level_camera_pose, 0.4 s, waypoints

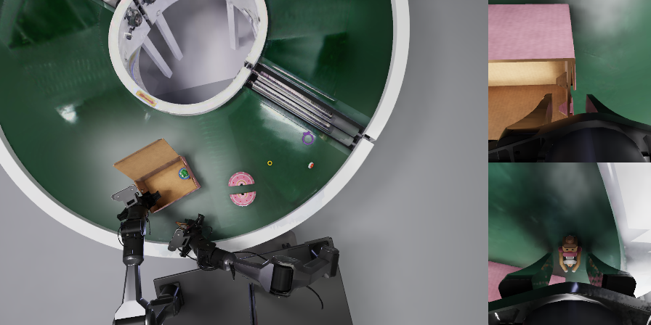R -220 1169 -202, -47 85 23, -42 1 -91, 45. L -360 1099 -79, -28 87 40, -87 -5 -50, 36. Camera 1189, 1 100 4, 100 -1 0
R445792200453585523458501409045 L410775230472587540413495450036

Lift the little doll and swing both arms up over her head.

R445793200453585523457501410045 L410775230473587540413496450036
